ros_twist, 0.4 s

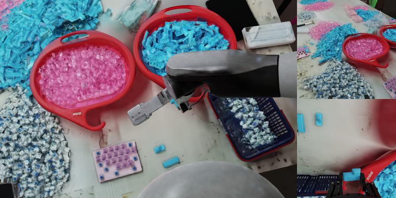R 378 -93 144, 10 -3 -99, 95 29 9, 36. L 248 435 269, 74 -30 -60, -36 -93 2, 69. Camera 130 48 1072, 28 -6 -96, -22 -98 0

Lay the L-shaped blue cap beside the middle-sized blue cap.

right_twist: {linear: {x: -0.203, y: 0.000, z: -0.234}, angular: {x: 0.12, y: 0.02, z: 0.33}}
right_gripper: {position: 0.033}
left_twist: {linear: {x: 0.000, y: 0.000, z: 0.000}, angular: {x: 0.00, y: 0.00, z: 0.00}}
left_gripper: {position: 0.069}
